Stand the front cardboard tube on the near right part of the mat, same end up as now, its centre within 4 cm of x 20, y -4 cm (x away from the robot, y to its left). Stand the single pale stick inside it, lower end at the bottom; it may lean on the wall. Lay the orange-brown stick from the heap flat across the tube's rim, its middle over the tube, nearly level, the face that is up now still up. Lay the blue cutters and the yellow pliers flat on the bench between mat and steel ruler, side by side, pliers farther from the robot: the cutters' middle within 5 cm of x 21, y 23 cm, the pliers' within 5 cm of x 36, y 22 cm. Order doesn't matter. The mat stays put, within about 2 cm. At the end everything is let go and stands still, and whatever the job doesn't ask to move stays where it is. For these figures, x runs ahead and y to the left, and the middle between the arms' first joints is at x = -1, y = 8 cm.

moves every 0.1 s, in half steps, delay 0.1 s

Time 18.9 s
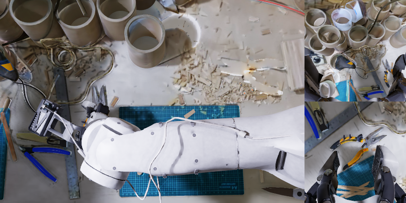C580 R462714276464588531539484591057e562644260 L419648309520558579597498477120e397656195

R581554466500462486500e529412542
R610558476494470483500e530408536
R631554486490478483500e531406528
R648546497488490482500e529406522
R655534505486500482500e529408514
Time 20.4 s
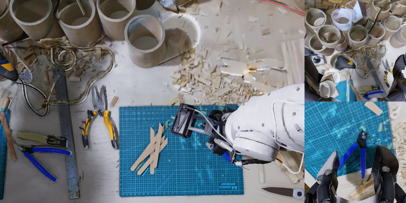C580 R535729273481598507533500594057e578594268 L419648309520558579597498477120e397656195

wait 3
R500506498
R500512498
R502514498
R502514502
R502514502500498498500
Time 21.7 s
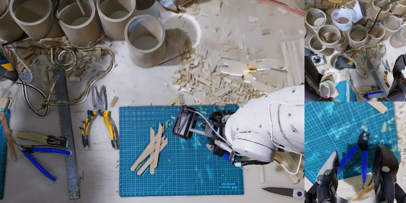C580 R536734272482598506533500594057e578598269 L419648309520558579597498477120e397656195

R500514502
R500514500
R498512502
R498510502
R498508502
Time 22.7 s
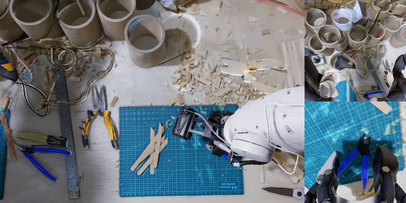C580 R536738273482598506533500594057e577602270 L419648309520558579597498477120e397656195

R500500500
hold
R500498500
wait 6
R500500500500500500460
R500500500500500500460
R500500500500500500460
R500500500500500500462
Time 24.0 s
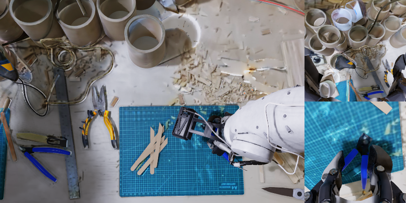C580 R537738272482598506533500594039e577602270 L419648309520558579597498477120e397656195

R500500500500500500462
R500500500500500500462
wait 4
R496482499
R494466499
R465450493500508500490
R437444486500516502490
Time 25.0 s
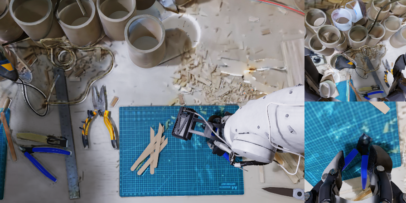C580 R536734272482598507534500594039e576600270 L419648309520558579597498477120e397656195

R395464471499522504490
R372490462498528502490
R357502450496528503490
R357502454498528504490
R357502454498530504490
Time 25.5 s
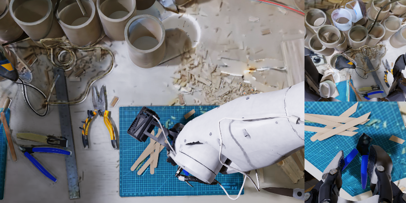C580 R510728266484598511555499583039e566604270 L419648309520558579597498477120e397656195

R355504453495530505490
R357504452495530505490
R357504454498532504490
R369508455498530504490e406560460
R380514459498528504490e411554452
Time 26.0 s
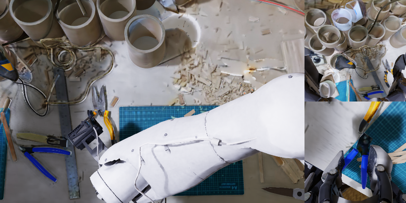C580 R476730256487598514576501565039e547621266 L419648309520558579597498477120e397656195

R420528476498524502490
R450536482498520502490
R483532492498514500490
R493524493498508502490
R500514500
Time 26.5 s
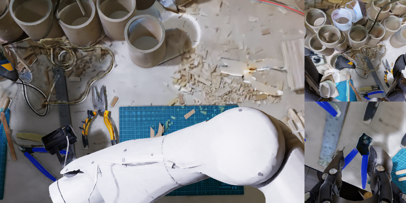C580 R462736251488598516586502551039e534632258 L419648309520558579597498477120e397656195

R500506498e494496499
Re494492499
R499500504
hold
R498498502500500500515
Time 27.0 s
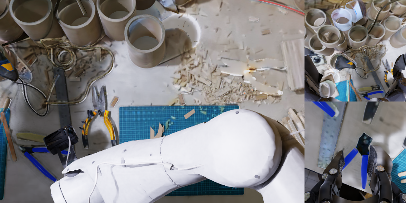C580 R462737251488598516587503550039e534632257 L419648309520558579597498477120e397656195

R498498500500500500515
R500498500500500500513
hold
hold
hold
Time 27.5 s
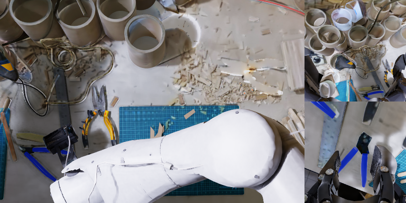C580 R462737251488598516587503550053e534631258 L419648309520558579597498477120e397656195

hold
R502484498500496500500
R504468499500492500500
R519446523504492501508
R534434549506492503508
R548434583509498505518
R554440602513502506514e552416535
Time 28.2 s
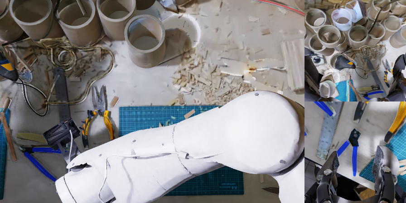C580 R466726257486597517583503555062e539622263 L419648309520558579597498477120e397656195

R557444610513504506522e549412526
R558444612514504504515
R562446615514506504522
R561446611514504504514
R561446609514504504521e546430502
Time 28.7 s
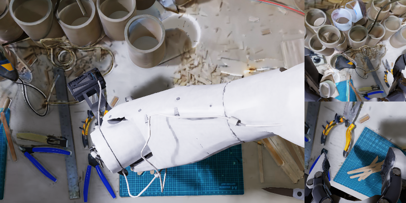C580 R479712283481594528585502553094e553604269 L419648309520558579597498477120e397656195

R559446608511504505514e543434497
R558456616512504503517
R557464620510506501510
R548478611506504501506
R541486602
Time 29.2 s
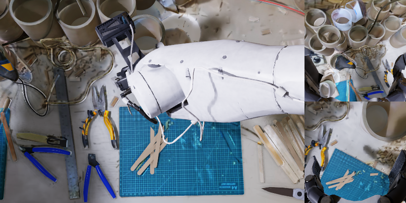C580 R492702309478591535586501551119e562593269 L419648309520558579597498477120e397656195

R531496572
R522498549
R510504519
R505504507
R502504500
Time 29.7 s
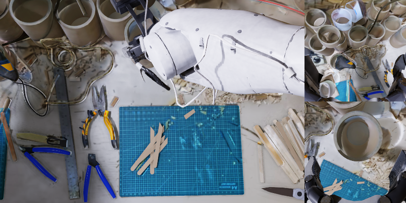C580 R497700322478590537587501550119e564593269 L419648309520558579597498477120e397656195

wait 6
R497518508
R492536515
R489558523
R487568527
R489556521
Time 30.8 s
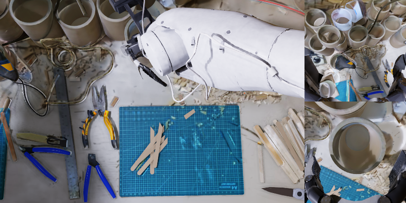C580 R495708326478590537586501551119e560599270 L419648309520558579597498477120e397656195

R493536511
R497514506
R500506502
hold
hold
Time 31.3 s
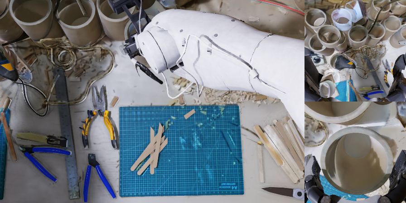C580 R494715328478590537586501550119e557606270 L419648309520558579597498477120e397656195

hold
R500500500500500500460
R500500500500500500460
R500500500500500500460
R500500498500500500460
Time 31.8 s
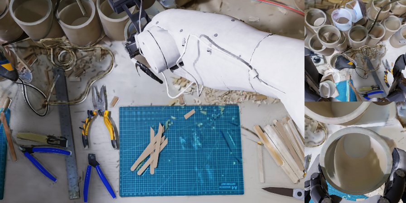C580 R494715329478590537586500550102e557606270 L419648309520558579597498477120e397656195

R500500498500500500460
R500500498500500500460
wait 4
R505486493
R510472483
R524460455502484500490
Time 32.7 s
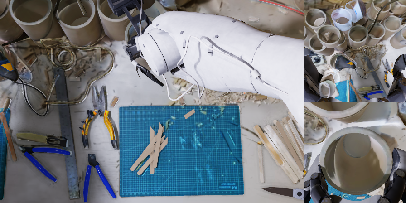C580 R494715327479591536586500550102e557605270 L419648309520558579597498477120e397656195

R538458426502470500490
R555474398500456500490
R563488387500448500490
R568498380500446500490
R566498379500446500490
